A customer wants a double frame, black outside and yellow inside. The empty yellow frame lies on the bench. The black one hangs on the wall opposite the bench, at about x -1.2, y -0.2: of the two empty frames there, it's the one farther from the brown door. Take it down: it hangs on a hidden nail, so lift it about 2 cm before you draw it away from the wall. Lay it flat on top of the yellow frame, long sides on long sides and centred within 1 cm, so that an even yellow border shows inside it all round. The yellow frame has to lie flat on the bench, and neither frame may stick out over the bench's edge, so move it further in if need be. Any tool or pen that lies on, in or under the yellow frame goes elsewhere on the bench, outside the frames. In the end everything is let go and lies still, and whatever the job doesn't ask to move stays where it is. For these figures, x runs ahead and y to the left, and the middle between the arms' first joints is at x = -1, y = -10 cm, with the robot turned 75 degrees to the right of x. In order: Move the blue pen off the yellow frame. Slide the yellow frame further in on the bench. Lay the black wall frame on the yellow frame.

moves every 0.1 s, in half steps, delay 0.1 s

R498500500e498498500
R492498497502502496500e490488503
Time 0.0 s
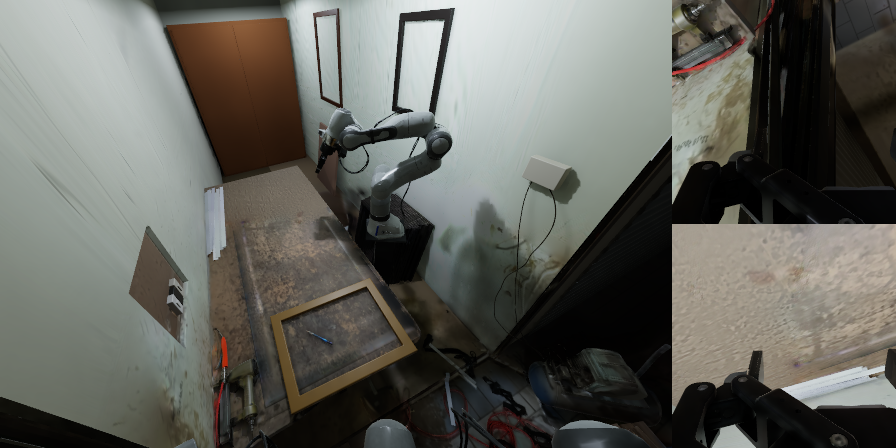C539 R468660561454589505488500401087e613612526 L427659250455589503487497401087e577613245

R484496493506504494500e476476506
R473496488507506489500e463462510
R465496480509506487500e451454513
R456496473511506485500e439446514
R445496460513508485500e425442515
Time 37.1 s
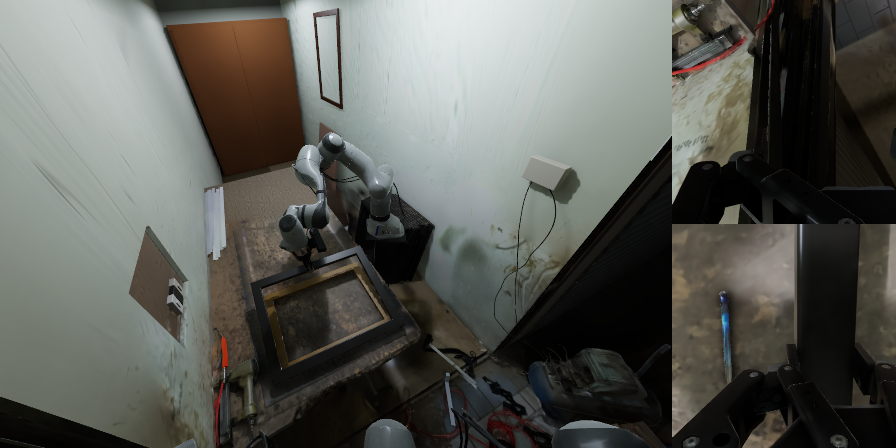C539 R458728443511598519538514408041e484625539 L427659250455589503487497401087e577613245

R499574510488500495490
R500556506492500497490
R502544504492500497490
R502534504
R502532502496500498490
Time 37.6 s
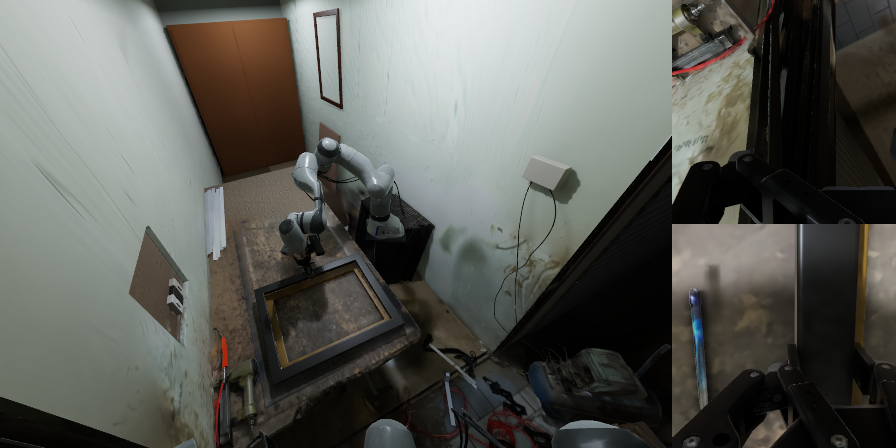C539 R457742444515598508538502408041e480634546 L427659250455589503487497401087e577613245

R502520502
R504512502
R504506502
R504504502
R504504502
R504504502
R504504502
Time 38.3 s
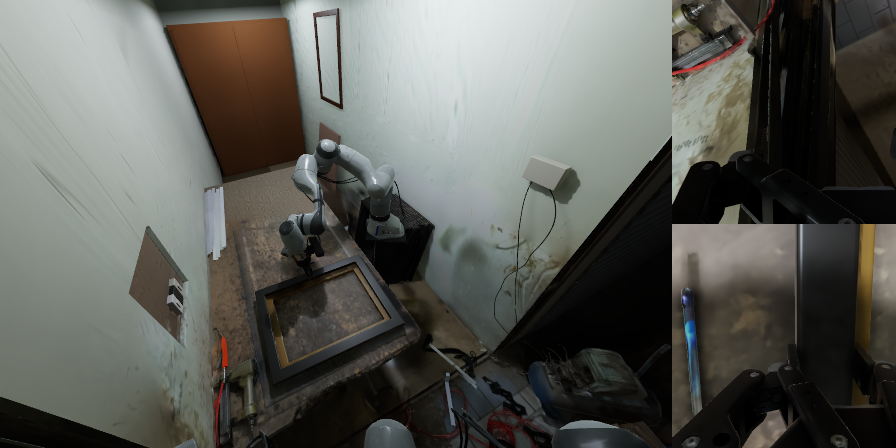C539 R457745445516599506538500407041e480635547 L427659250455589503487497401087e577613245

R504504502
hold
hold
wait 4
R500498498500500500529
R500496498500500500529
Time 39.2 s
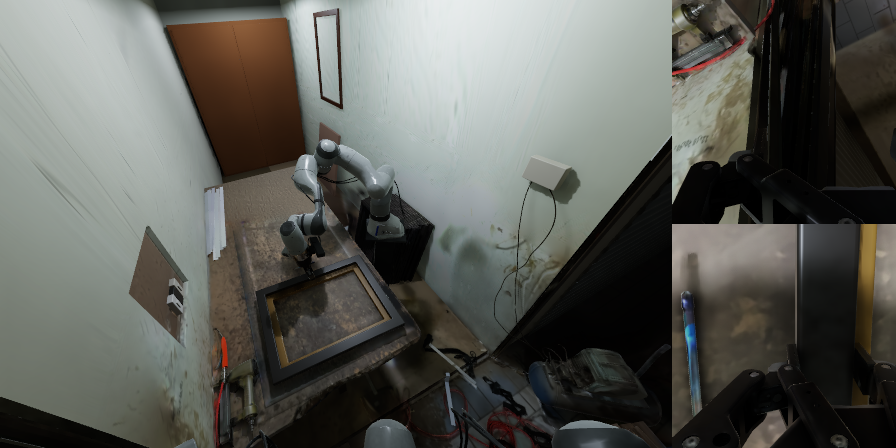C539 R458745445516598507538500407041e479636547 L427659250455589503487497401087e577613245

R500496498500500500529
R498498498500500500521
R498476500500500500513
R498454498
R503412514
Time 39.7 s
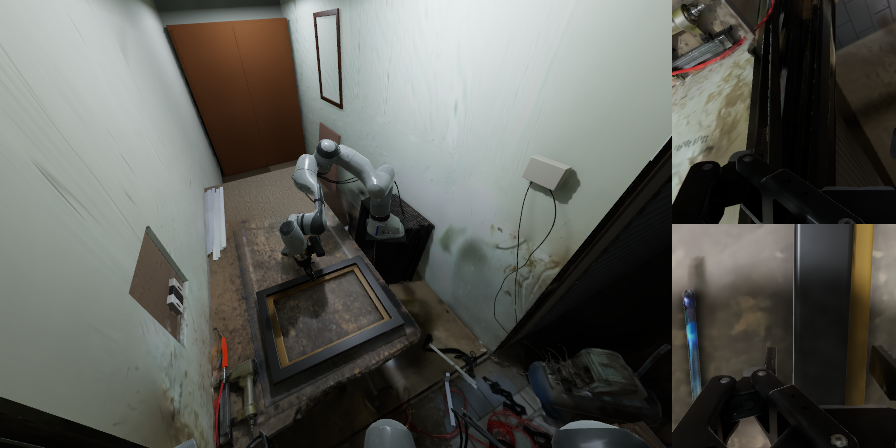C539 R458744445516598507538501408069e480635547 L427659250455589503487497401087e577613245

R506390526
R512384557500500500509
R517392579498500500509
R522404589498500498512
R522412589498500498506
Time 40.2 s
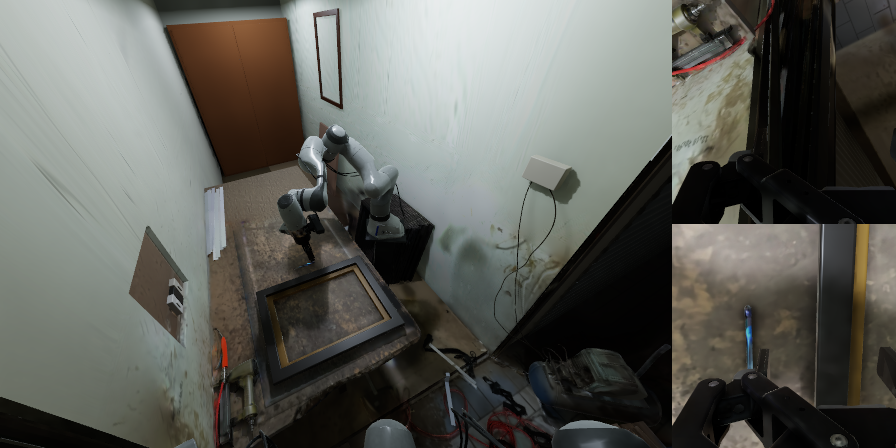C539 R460715456515599508538501408079e490622559 L427659250455589503487497401087e577613245

R518436563500500500507
R515454541
R507482516
R502494504
hold
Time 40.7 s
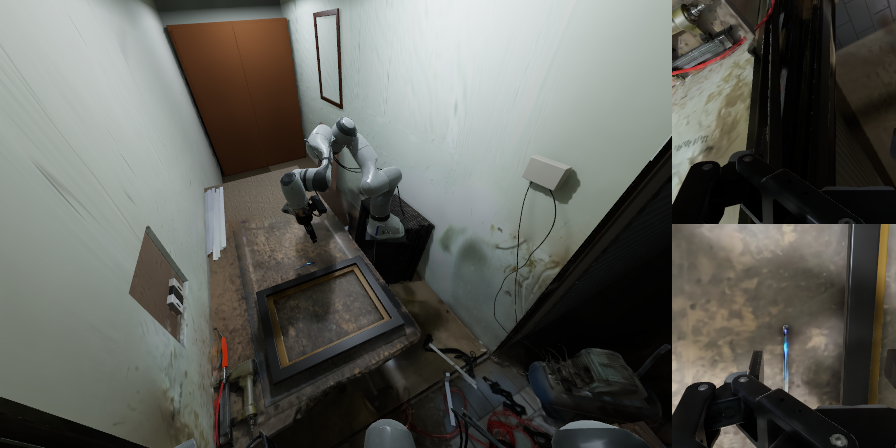C539 R462702469515599508538501408087e500618572 L427659250455589503487497401087e577613245

hold
hold
hold
hold
hold
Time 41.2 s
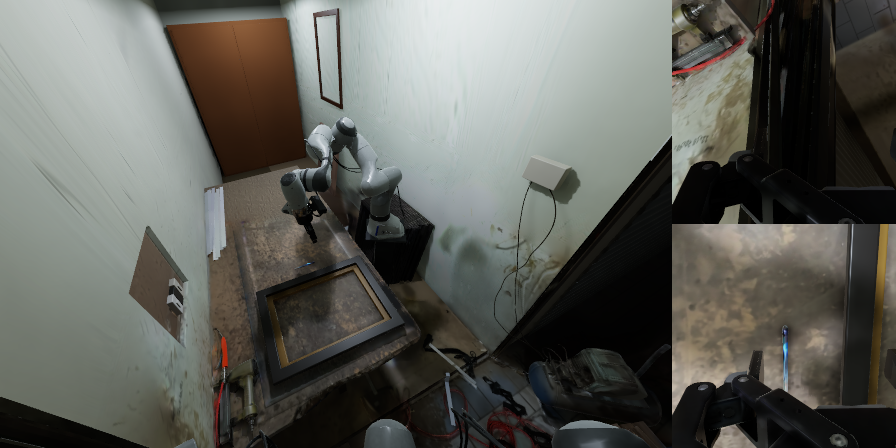C539 R463703469515599508538501408087e500618572 L427659250455589503487497401087e577613245

hold
hold
hold
hold
hold
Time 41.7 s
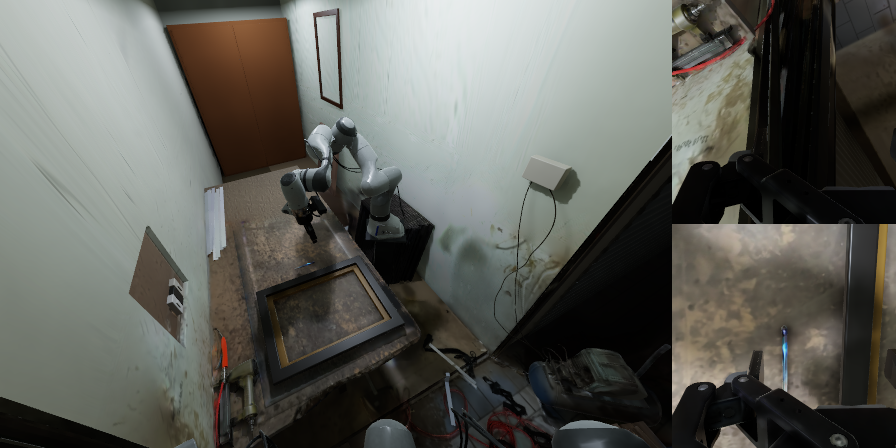C539 R463703469515599507538501408087e500618572 L427659250455589503487497401087e577613245

hold
hold
hold
hold
hold
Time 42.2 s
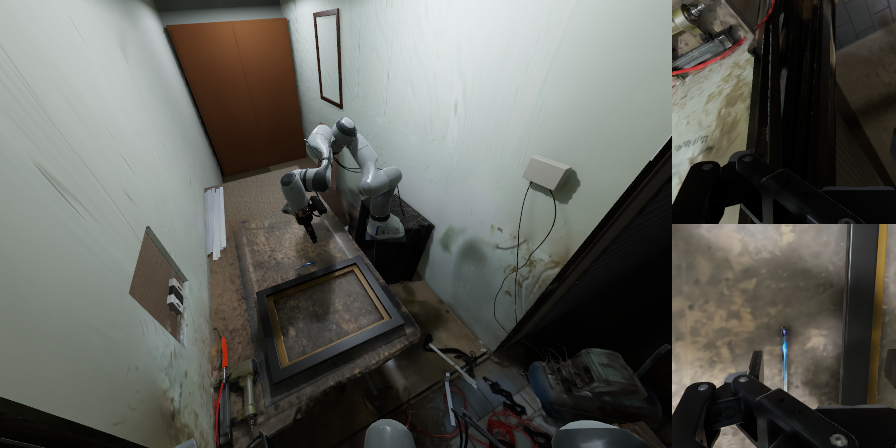C539 R463703469515599507538501408087e500618572 L427659250455589503487497401087e577613245

done
